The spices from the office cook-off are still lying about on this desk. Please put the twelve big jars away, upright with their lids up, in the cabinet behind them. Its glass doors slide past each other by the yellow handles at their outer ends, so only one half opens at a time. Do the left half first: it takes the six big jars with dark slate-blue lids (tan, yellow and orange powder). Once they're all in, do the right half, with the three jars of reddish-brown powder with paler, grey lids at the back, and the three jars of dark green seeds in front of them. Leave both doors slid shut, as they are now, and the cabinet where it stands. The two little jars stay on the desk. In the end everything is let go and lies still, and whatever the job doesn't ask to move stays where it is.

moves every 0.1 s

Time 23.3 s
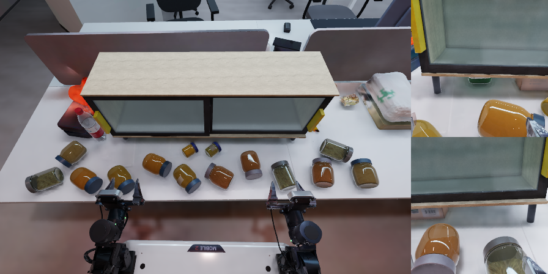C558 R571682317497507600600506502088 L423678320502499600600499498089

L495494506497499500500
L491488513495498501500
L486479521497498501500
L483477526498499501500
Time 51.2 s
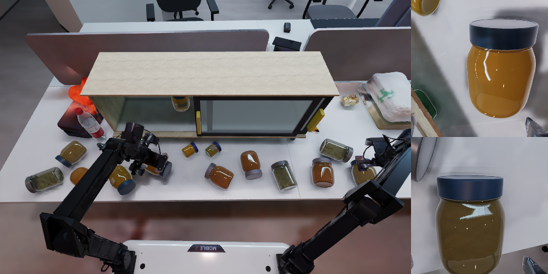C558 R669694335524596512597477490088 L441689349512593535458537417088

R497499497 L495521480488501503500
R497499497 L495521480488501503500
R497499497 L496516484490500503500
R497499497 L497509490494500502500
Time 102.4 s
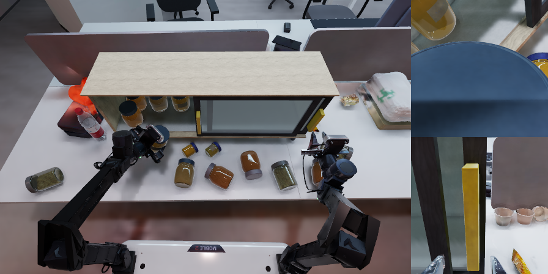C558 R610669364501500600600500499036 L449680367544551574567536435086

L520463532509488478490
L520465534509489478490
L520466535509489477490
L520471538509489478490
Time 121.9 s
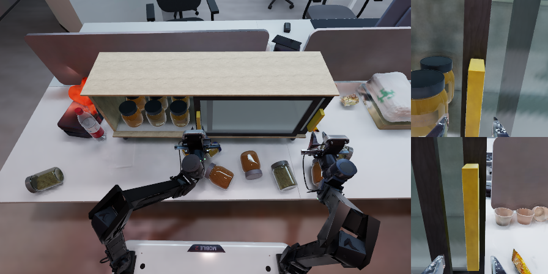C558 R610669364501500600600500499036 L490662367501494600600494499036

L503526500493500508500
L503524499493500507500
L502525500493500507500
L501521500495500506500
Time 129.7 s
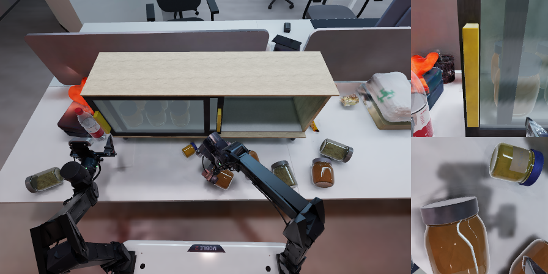C558 R511690338492595531563480575088 L391668362501500600600501499088

R504507487489494493500
R503506489490494494500
R503507488490494494500
R504507488490494494500
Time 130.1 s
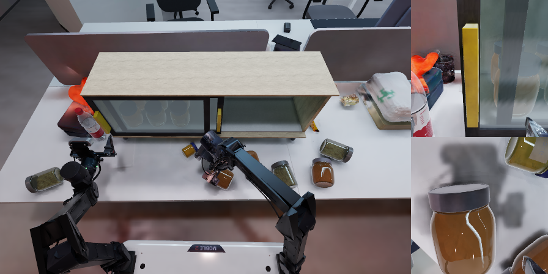C558 R512692336497598520556485581088 L391668362501500600600501499088

R504505490492496496500
R503504491493497497500
R503504492494497497500
R502504493495497497500
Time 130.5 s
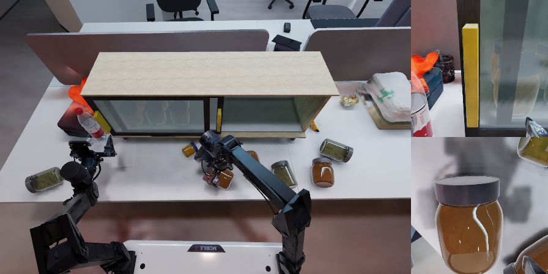C558 R512693334500599513552489585088 L391668362501500600600501499088

R502502494496498498500
R502501495
R502501495
R502501496
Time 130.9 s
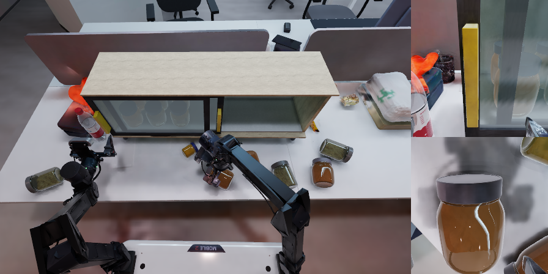C558 R512693333501599512551489585088 L391668362501500600600501499088

R502501496
R501501497
hold
hold
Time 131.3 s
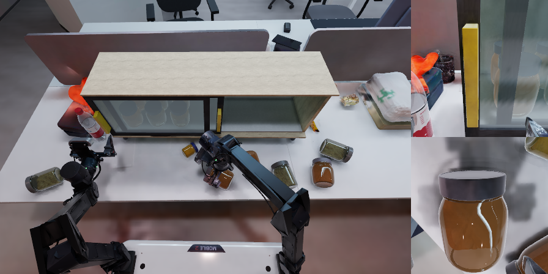C558 R513693332501599510551490586088 L391668362501500600600501499088

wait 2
R501513502
R502527505
R501535506
R499535507
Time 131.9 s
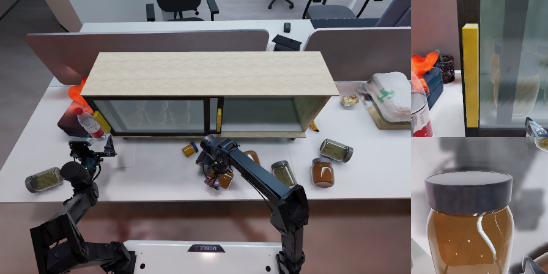C558 R514703333502600509551491586088 L391668362501500600600501499088

R498531506
R499528506
R499522505
R499518504
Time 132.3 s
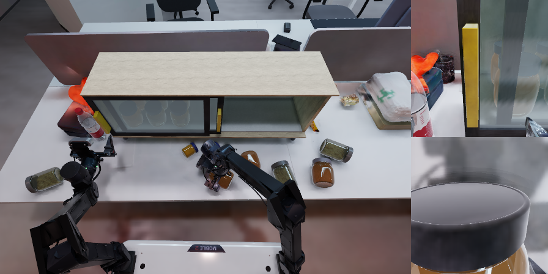C558 R513713335502600509551491586088 L391668362501500600600501499088

R500510503501500500477
R500506502501500500477
R500502501501500500479
R500501501501500500479
R501493501501500500479
R501486501
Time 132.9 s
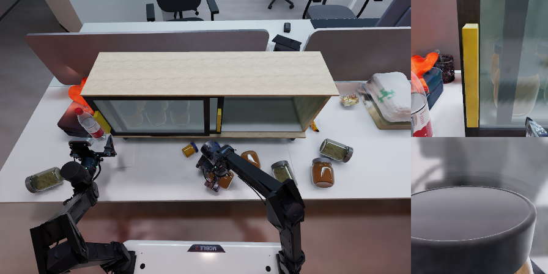C558 R514714335502600509550491586086 L391668362501500600600501499088

R502472504504502504490
R502461510508505509490
R504460515511508514490
R505468517513509516490
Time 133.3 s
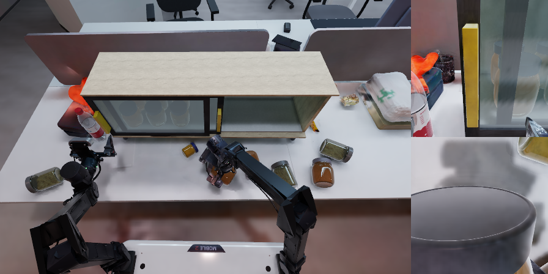C558 R515703337492598517556491582086 L391668362501500600600501499088

R504476518513510517490
R501476519514510519490
R501475522516510520490
R501474523516509520490
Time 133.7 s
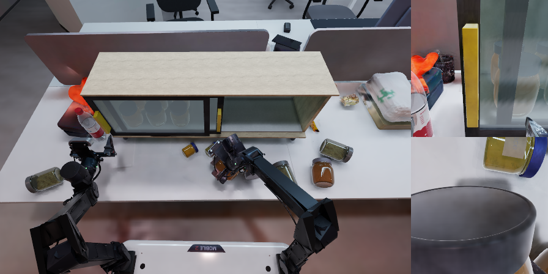C558 R519698342476592531568493573086 L391668362501500600600501499088

R501473524517509520490
R501472524517509520490
R501469525518509520490
R502467527519509521490
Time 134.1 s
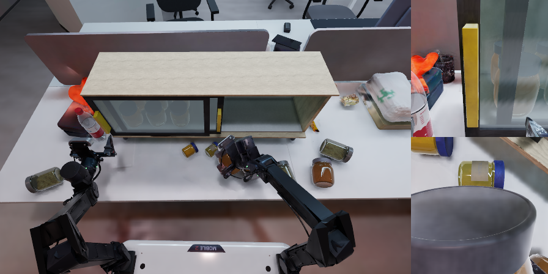C558 R521694346465582546576496565086 L391668362501500600600501499088

R503465528520508521490
R503463528520508520490
R504460529521507520490
R505457531522507520490
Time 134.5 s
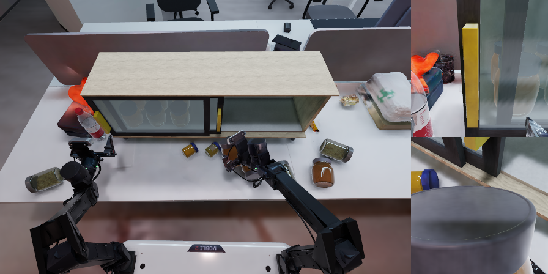C558 R526688355456562564584503554086 L391668362501500600600501499088

R506454534524507520490
R507451536525506519490
R507451538524505517490
R507454539523505515490
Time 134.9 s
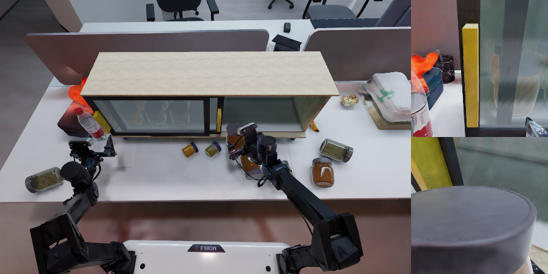C558 R530680367453540579588508547086 L391668362501500600600501499088

R507459539522504512490
R507459541522503510490
R508461542522503508490
R508464541521503507490
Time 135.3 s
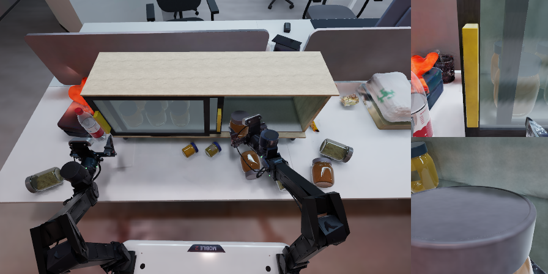C558 R533677381455524586589509544086 L391668362501500600600501499088

R508467540521502506490
R507469539520502505490
R507469539519502504490
R507469538519502503490
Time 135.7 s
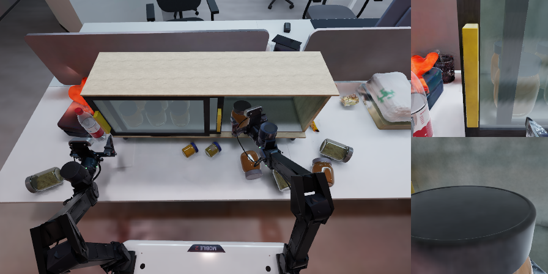C558 R536678397458513590591506542086 L391668362501500600600501499088

R506472537518501503490
R505474537517501502490
R501476536515501502490
R498476532514501501490
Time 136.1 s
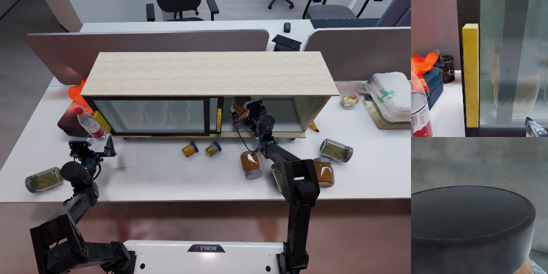C558 R538681411459506591591504541086 L391668362501500600600501499088

R498474521513501501490
R496474517512501501490
R494474516511501502490
R493475514510500502490
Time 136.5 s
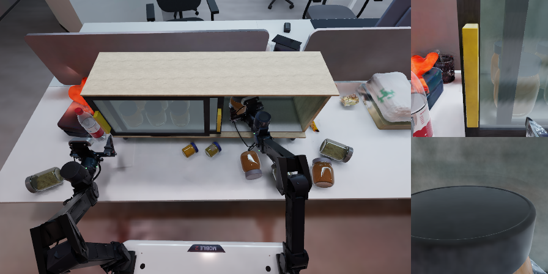C558 R536682418459504591591502540086 L391668362501500600600501499088

R494475511509500502490
R496474509509500501490
R497475507509501501490
R497476506509501502490
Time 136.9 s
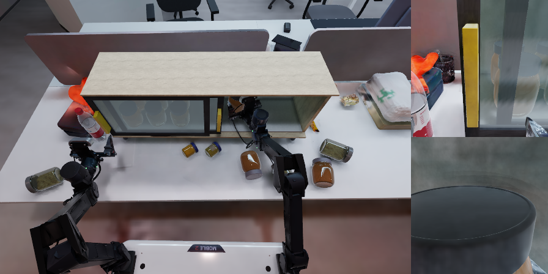C558 R535683421459503591591502541086 L391668362501500600600501499088

R496476506508501502490
R496477506508500502490
R496479507508500501490
R498478504508501501490
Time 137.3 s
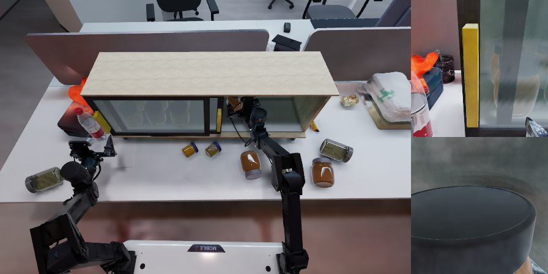C558 R533683424459502591591502541086 L391668362501500600600501499088

R499478501507501502490
R499478500507500502490
R499478500507500501490
R499478500507501501490
R499478500507501502490
R499479500507500502490
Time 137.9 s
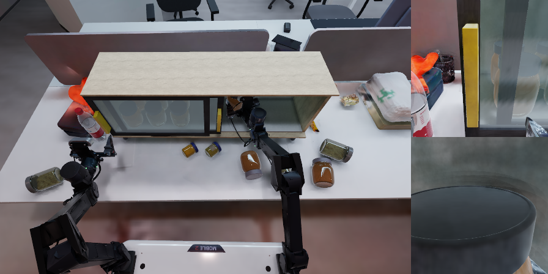C558 R533682424459501591591501541086 L391668362501500600600501499088

R500481500506500501490
R502485500504500501490
R502492500
R502494500
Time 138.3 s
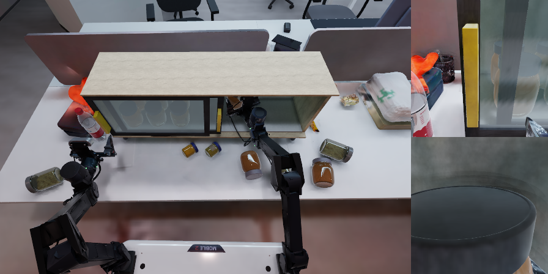C558 R533679424459497591591501541086 L391668362501500600600501499088

R501494500
R500495499
R500495499
R500497500
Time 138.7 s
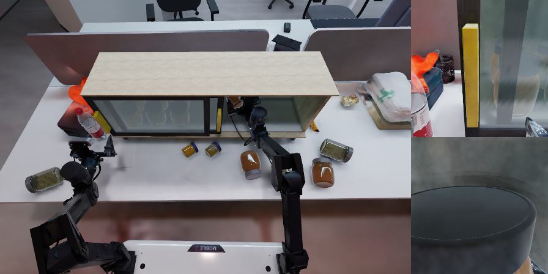C558 R533678424460496591591500540086 L391668362501500600600501499088

hold
hold
R500502500
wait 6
R500508500
R499514501
R500516501500500500504
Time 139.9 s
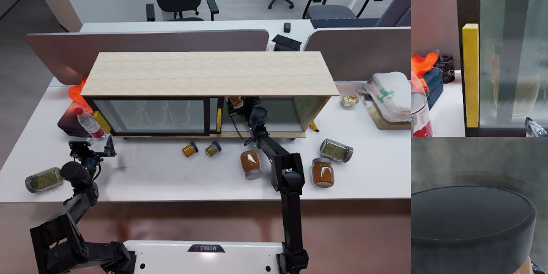C558 R533678424459495591591500541086 L391668362501500600600501499088

R500519501
R500514500500500500514
R500510499
R501508496
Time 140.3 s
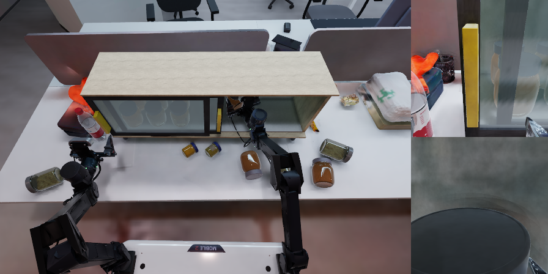C558 R533677424459490591591499541088 L391668362501500600600501499088

R503517493495501499500
R507524485493501499500
R511525479493501499500
R514522472494500498500
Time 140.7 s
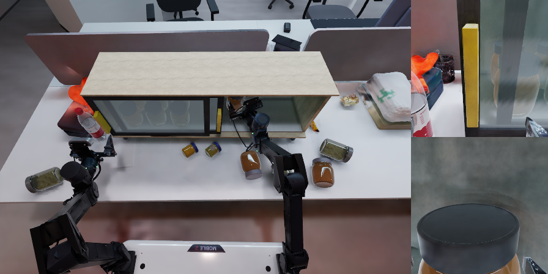C558 R536678417460490591591499540088 L391668362501500600600501499088

R515519467494500497500
R515518466494500496500
R514520466495499494500
R514523465496499492500
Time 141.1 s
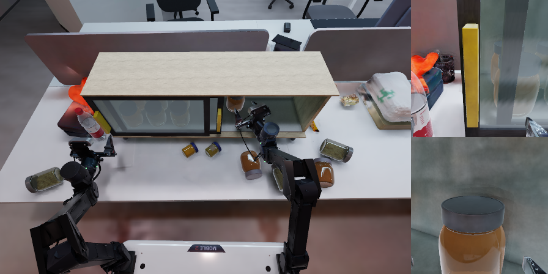C558 R541676406459491591591496541088 L391668362501500600600501499088

R514525465496499491500
R514525466496498488500
R514526466497498485500
R513528467496497481500
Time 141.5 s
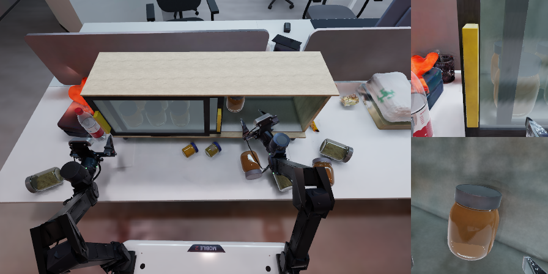C558 R547677393457493590589483542088 L391668362501500600600501499088

R513529469494496478500
R510530475492496477500
R508533480491496477500
R506536484490495477500
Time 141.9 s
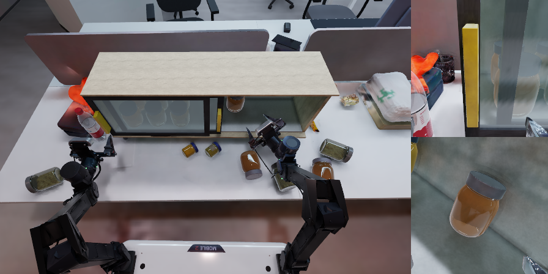C558 R553677383452505588577455545088 L391668362501500600600501499088

R505536486489495477500
R503535489488495477500
R502533491489495477500
R502533491489494477500 L492502498497496495500
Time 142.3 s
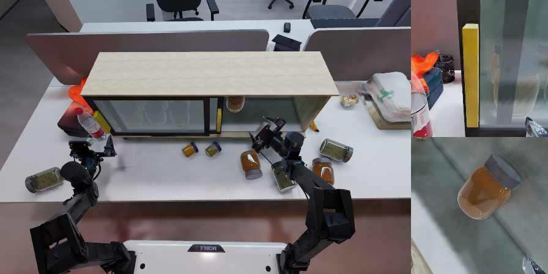C558 R554679381451519585562439549088 L391668362501500600600501499088

R502533492488494478500 L483505496494492490500
R501533492489494478500 L475507494491489486500
R501532492489494477500 L474509494490488485500
R499532491489492477500 L474510493490487484500
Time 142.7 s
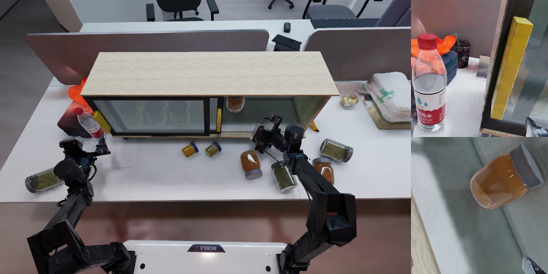C558 R555682381454537581536425555088 L382670360488511599598485513088

R499531490489492478500 L474511492490487484500
R499532489489491478500 L474510491490486484500
R498532489489490478500 L474510491490486484500
R498532487488489479500 L475510491490487484500
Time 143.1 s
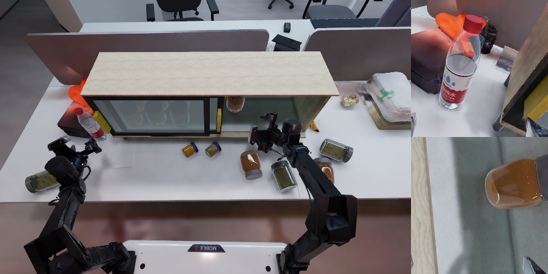C558 R555682381458550575508419558088 L372673358475526593590470532088

R498535485488489479500 L475511490490487484500
R498534483488488480500 L476512489490486484500
R498533483488487480500 L477514489489486483500
R499532481487486481500 L477513489489486483500
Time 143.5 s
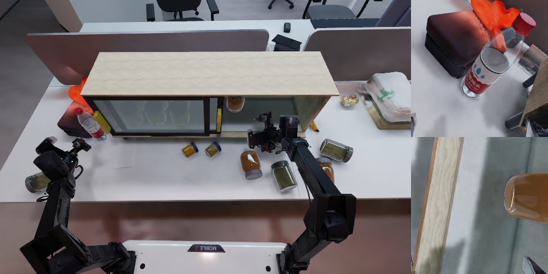C558 R554684379461562568480422560088 L363676354467543584575459551088

R498532479487485481500 L477513488490486484500
R498531476487484482500 L478514487490486484500
R497530475487484482500 L478514487490486484500
R498530474487483483500 L479513486490486484500
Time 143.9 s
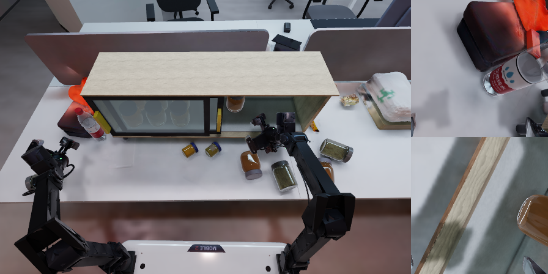C558 R553686376465573559453432556088 L354679350463558572556452568088

R498530472487483484500 L479513485490486484500
R499529470486482484500 L480513485490485484500
R498527470486482484500 L481513485490485485500
R498527469486481485500 L481513485490485485500
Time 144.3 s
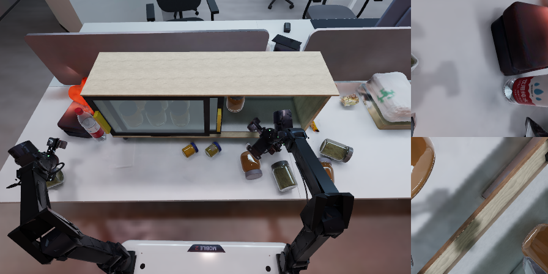C558 R552687371468581549430445546088 L345682346463573558533452581088

R498527467486481485500 L481514484490485485500
R499526466486481485500 L482513483490485484500
R499524466486480486500 L483513482490485484500
R500523466485480486500 L483513481490485485500
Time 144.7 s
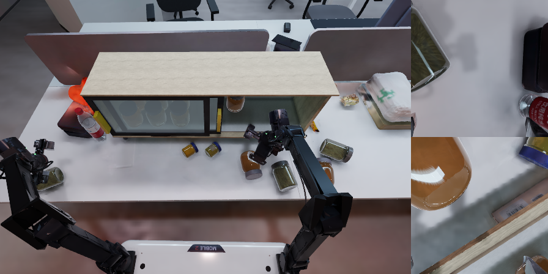C558 R551688365472588538414460530088 L337686342468584543509458590088

R501523465485480486500 L484514481490484485500
R501522464485480486500 L484514481491484485500
R502521463485480486500 L485514480491484484500
R502520465485481487500 L487513480491485485500
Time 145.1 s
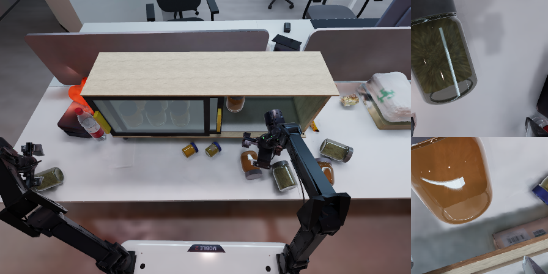C558 R550689358479594528404475510088 L329690336476593529484467593088

R503519467486483489500 L491512481492487487500
R503518470487486490500 L495510484493489490500
R503517475488491493500 L499506489495493494500
R503516476488493494500 L500505490496494495500
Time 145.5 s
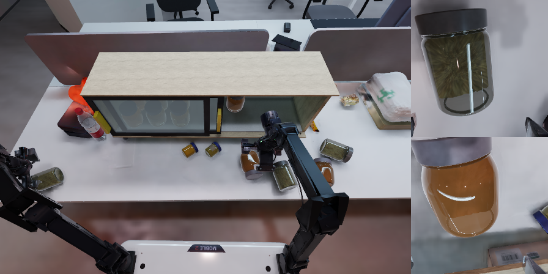C558 R550690354483596522401483497088 L325692333483596522470474592088

R504515477488494494500 L498505491496494495500
R503515476488494494500 L497506490496494494500
R503516477488494494500 L499506489496495494500
R504516477488493494500 L500505490496495494500
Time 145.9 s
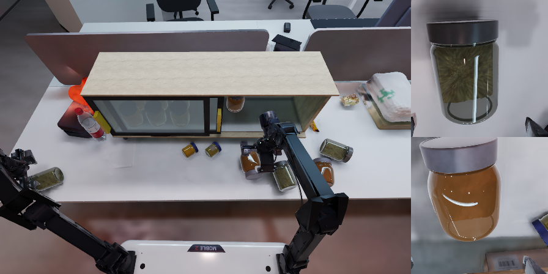C558 R550690353485597520401487492088 L323694331486597518464477591088

R504516477488493494500 L500505491496495495500
R504516478488495495500 L501505491497495495500
R503515479488497496500 L502503493497497496500
R504515481489498496500 L503502495498499498500
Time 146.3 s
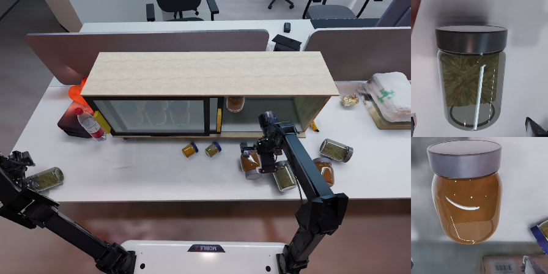C558 R550689351487597518401489487088 L322695329488598516459481589088

R504516481489498496500 L505502496
R504516481489498496500 L504501496
R504516481489499497500 L503497497
R503513485491499498500 L503497497
